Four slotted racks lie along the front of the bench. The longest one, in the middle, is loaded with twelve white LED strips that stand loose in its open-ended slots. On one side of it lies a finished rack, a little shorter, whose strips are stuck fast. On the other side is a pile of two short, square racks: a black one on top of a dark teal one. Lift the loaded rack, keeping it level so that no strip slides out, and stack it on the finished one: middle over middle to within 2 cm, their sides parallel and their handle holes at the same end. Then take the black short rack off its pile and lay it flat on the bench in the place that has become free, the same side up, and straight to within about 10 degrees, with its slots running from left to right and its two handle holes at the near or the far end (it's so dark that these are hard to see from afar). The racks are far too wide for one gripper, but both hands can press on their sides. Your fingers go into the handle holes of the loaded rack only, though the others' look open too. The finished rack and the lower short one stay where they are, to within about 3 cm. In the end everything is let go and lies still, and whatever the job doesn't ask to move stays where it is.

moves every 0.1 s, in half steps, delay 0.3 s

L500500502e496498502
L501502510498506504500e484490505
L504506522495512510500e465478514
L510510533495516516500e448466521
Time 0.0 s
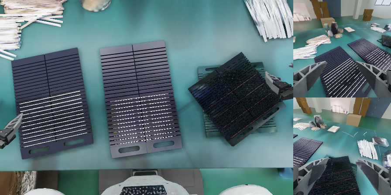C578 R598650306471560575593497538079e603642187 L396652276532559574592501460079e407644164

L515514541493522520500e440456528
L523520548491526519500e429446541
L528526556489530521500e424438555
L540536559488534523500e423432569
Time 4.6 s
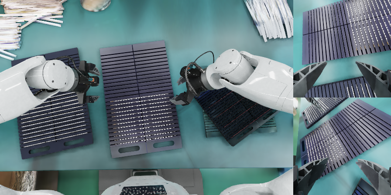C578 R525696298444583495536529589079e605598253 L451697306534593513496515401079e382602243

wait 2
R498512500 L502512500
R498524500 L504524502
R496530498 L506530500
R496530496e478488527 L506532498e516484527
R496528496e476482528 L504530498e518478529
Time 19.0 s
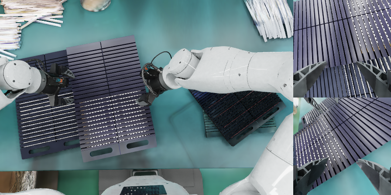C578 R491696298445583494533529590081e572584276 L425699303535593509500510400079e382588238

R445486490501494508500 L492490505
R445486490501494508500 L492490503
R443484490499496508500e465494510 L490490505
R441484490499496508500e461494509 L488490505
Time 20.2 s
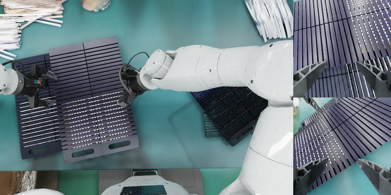C578 R474697297445583494533529590081e559585280 L408699302535593509501509400079e378592231

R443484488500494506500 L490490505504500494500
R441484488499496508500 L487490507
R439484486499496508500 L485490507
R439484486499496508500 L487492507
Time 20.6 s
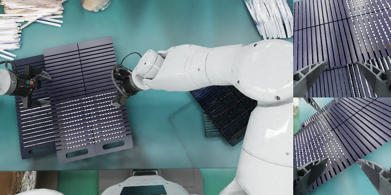C578 R468697297445584493533529590081e553585281 L402699302535593509501509400079e378593230

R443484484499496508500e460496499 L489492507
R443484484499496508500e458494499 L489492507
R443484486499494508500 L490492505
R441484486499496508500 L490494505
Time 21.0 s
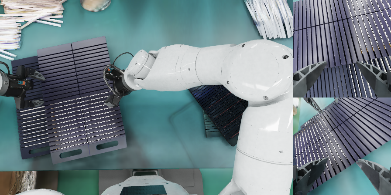C578 R462697297445583493533529590081e548585281 L396699301535593510502510400079e377594229

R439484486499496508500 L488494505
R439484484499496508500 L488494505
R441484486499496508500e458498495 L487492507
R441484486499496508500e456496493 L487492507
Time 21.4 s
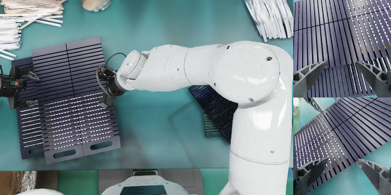C578 R457697297445583493532529590081e542585281 L390699301535593510502510400079e377594229

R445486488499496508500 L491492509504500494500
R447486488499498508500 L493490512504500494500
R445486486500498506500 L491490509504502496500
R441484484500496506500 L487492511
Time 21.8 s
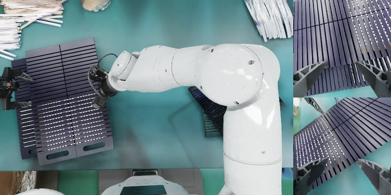C578 R450697296445583493532529590081e537586281 L384699300535593509502509400079e377595229

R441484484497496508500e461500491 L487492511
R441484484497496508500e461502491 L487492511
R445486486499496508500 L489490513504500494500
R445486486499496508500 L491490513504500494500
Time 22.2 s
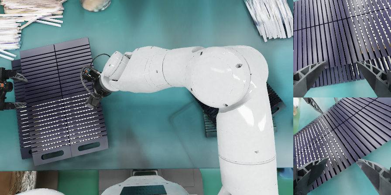C578 R445697296445583493532529590081e532587280 L378700300535593509502509400079e377596230

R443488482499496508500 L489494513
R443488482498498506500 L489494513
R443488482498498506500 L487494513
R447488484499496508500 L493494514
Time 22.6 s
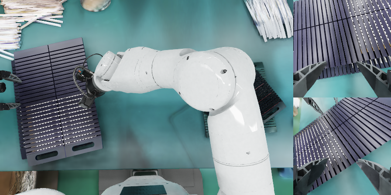C578 R439697296445583493531528591081e527588280 L373700299535593510503510400079e378596231

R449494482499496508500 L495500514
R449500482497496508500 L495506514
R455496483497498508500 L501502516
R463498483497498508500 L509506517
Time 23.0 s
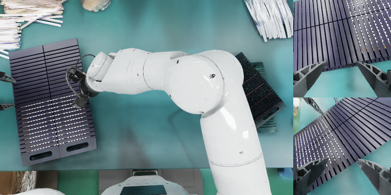C578 R434698296445583493531528591081e523590279 L368700299535593510503509400079e378597234

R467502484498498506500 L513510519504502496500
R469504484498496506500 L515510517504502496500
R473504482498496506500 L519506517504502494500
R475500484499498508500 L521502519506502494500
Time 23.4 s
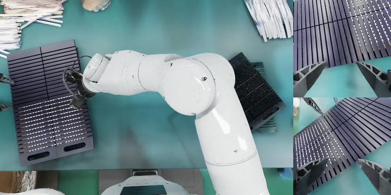C578 R431700296445583493532529590081e521593279 L365704298535593509503509400079e379599236

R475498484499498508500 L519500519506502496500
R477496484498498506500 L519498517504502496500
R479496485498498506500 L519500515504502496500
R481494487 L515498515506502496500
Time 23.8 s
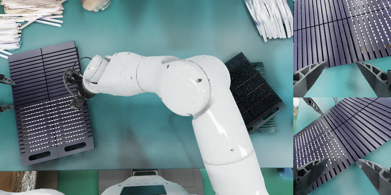C578 R431703296445583493531529591081e520595279 L364706299535593510503510401079e380600238

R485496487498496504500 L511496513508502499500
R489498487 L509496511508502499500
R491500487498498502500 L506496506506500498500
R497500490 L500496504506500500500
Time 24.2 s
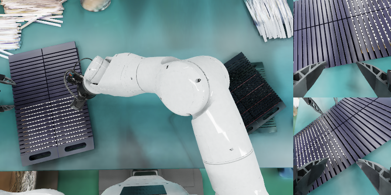C578 R431704295445583492531529591081e520596279 L365706299534593511503511401079e379600237

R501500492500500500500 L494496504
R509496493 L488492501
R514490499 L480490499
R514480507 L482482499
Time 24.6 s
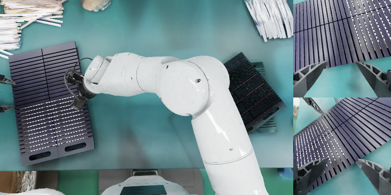C578 R431704295445583492531529591080e521596279 L365706299534593514502514401079e379600235

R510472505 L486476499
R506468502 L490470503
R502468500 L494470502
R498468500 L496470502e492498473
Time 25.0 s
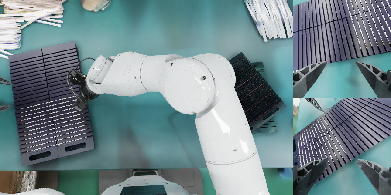C578 R434701295445583492531529591080e523593279 L362703298535593514503514401079e378600234

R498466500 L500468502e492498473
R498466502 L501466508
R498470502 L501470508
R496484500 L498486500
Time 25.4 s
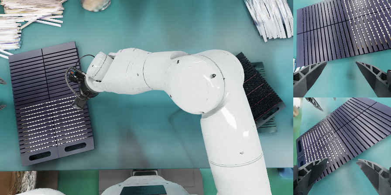C578 R435695295445583492531529591080e524588279 L360697298534593514503513401079e377599231

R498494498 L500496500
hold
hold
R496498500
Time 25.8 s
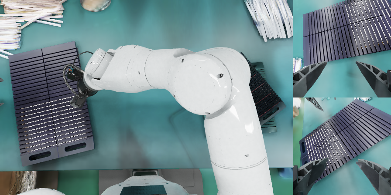C578 R435692295445583492531529591080e525586278 L361693299535593515503515401079e377598229

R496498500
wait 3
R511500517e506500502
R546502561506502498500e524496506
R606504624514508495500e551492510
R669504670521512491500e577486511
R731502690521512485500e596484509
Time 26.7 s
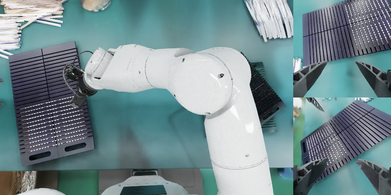C578 R438691299445583492530528591080e529585279 L361694298534593514502514401079e377598229

R792504680517514479500e610484504
R695502608511512487500e572490499
R723502577505512482500e579492493
R803506553500506474500e601492485
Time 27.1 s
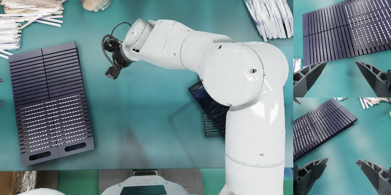C578 R480692332452588507537513592080e543583280 L361694298534593514502514401079e377598229

R751504551502514478500e583494486
R746504503493514479500e578496479
R800508450484508473500e594498468
R745506467490514477500e576500473
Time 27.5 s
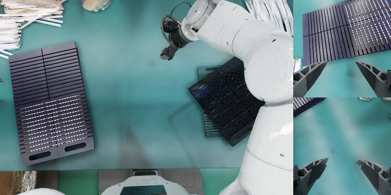C578 R529693345466593512545505589080e561581278 L361694298534593514502514401079e377598229

R707504434483514483500e564504472
R730502392475510480500e571506465
R760506362471516478500e583508456
R679502378475512486500e559508464
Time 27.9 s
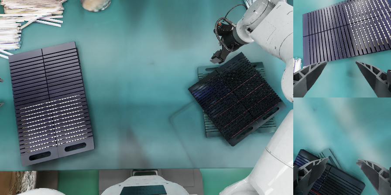C578 R572694335479598502548509587080e576582273 L361694298534593514502514401079e377598229

R603498425484508493500e534506478
R540498469494504498500e513502491
R511500493
hold
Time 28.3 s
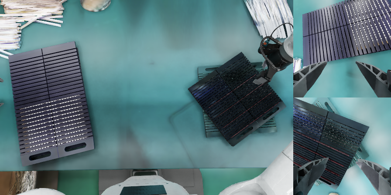C578 R612695312490599487557517580080e586583267 L361694298534593514502514401079e377598229

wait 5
L505494512502500500500e500498502
L527482546508498499500e505490512
L560464594516500497500e512480531
L599446635522500494500e521470550
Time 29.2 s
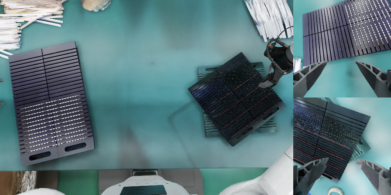C578 R613694312490599486557517580080e588583267 L361693299534593515503515401079e377597230

L639432662527500490500e532464564
L681428673529502488500e543460577
L723428670527504484500e556462588
L764436650521506479500e570466595
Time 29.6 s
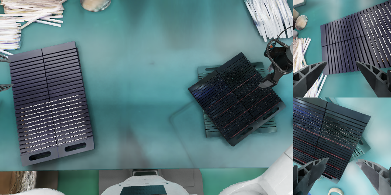C578 R613695312490599486558517580080e588583267 L378683324537588530506530405079e382593238

L798450621516504477500e583472598
L823472578509504479500e598478595
L701492528503506488500e560490556
L705506496497506488500e569496553
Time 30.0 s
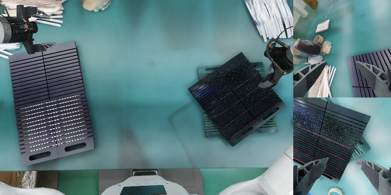C578 R613695312490599486558517580080e588583267 L428669357548575545512545411079e393586254

L758520480493498485500e596500565
L715518463493510489500e577500549
L691534431488508493500e577506541
L721548403484500495500e601510545
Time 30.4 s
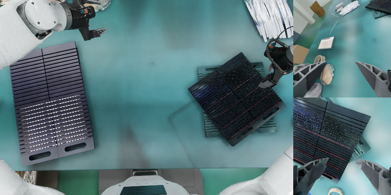C578 R613695312490599486558517580080e588583267 L477669361555570545517544412079e409584267

L685540400486510497500e580510534
L650546386486510501500e574514525
L662556357483504507500e597518525
L693572283475516510500e619526522
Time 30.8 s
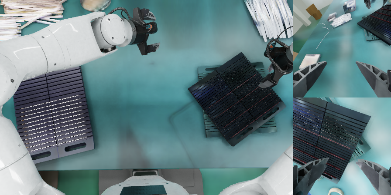C578 R613695312490599486558517580080e588583267 L515676344560572536514535407079e428585277

L643562291479516513500e603526511
L603550313483516513500e588522504
L571538339487514511500e572520499
L547526377491512509500e552516498
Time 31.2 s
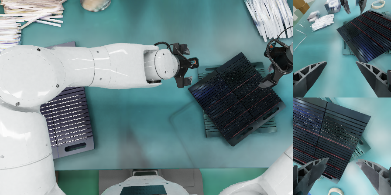C578 R613695312490599486558517580080e588583267 L545688312555580525508525403079e446588280

L525514424494508506500e530510498
L512504469e512506499
L505500492
L504498496
